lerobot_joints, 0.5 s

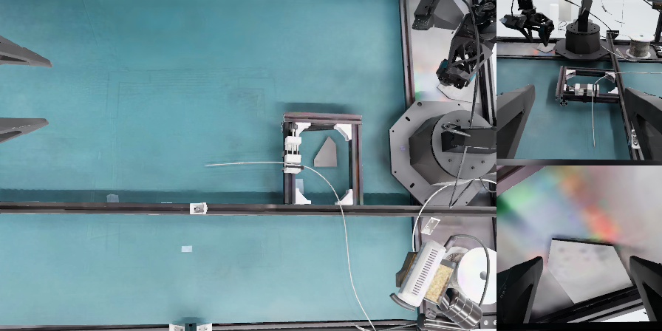R joints -91 -13 61 -11 47 -54, 174 -505 43, -8 -15 -98, 87 -50 0, 63. L joints 0 -55 70 -1 -12 1, 4 184 299, 2 -100 -4, -100 -2 1, 64. Camera -162 3 810, 16 -13 -98, 0 -99 13
{"right_j1.pos": -91.4, "right_j2.pos": -13.0, "right_j3.pos": 60.8, "right_j4.pos": -10.9, "right_j5.pos": 47.2, "right_j6.pos": -54.3, "right_grip.pos": 99, "left_j1.pos": 0.2, "left_j2.pos": -55.5, "left_j3.pos": 69.5, "left_j4.pos": -1.3, "left_j5.pos": -12.5, "left_j6.pos": 1.1, "left_grip.pos": 100}

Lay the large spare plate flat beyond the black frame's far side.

{"right_j1.pos": -92.9, "right_j2.pos": -7.0, "right_j3.pos": 63.3, "right_j4.pos": -12.8, "right_j5.pos": 38.8, "right_j6.pos": -52.5, "right_grip.pos": 100, "left_j1.pos": 0.2, "left_j2.pos": -55.5, "left_j3.pos": 69.5, "left_j4.pos": -1.3, "left_j5.pos": -12.5, "left_j6.pos": 1.1, "left_grip.pos": 100}
